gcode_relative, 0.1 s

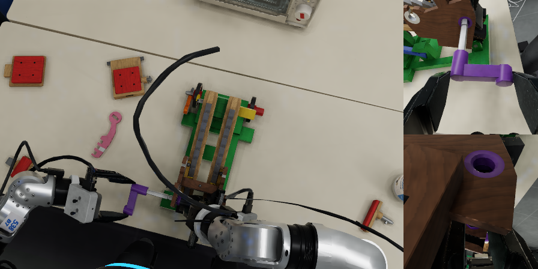R 196 -5 96, 29 49 -82, -95 5 -30, 17. L 180 113 88, 15 -87 -47, -95 1 -31, 59. Camera 143 -40 808, 25 6 -97, 23 -97 0

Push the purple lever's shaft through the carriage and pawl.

T1 G91 G1 X0.4 Y0.0 Z0.2 A0.0 B0.0 C0.0 S0.0
T2 G91 G1 X-0.1 Y-3.2 Z0.1 A0.0 B0.0 C0.0 S19.1
